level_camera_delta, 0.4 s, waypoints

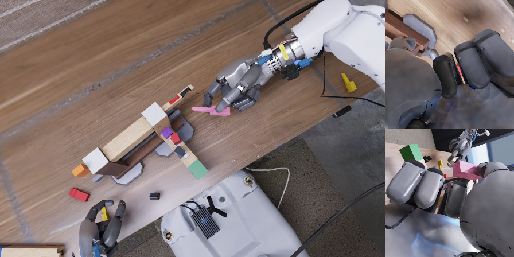R 45 498 145, -56 -20 -81, 41 -91 -6, 12, tips -19 -153 231, -16 -170 231, -4 -138 138, 19 -142 130, 32 -145 124. L -199 670 -56, 41 70 59, -84 53 -5, 28, tips -48 148 228, -46 183 229, -18 138 131, 4 142 127, 22 144 123. Camera 768, 0 98 21, 100 0 0

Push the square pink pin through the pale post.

R426522414468513507488 L499501499500500500502l500500500
